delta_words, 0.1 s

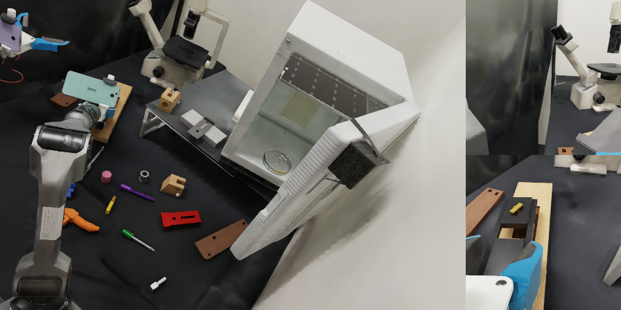R -185 794 905, 2 49 87, 100 -3 -1, 62. L -392 633 1030, 35 -11 93, 93 -2 -36, 148. Camera 867, 26 66 71, 93 -37 0

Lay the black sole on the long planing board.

R right 5 down 14 near 1 tipnear 1 cw 1 tipleft 1 close 15 L right 0
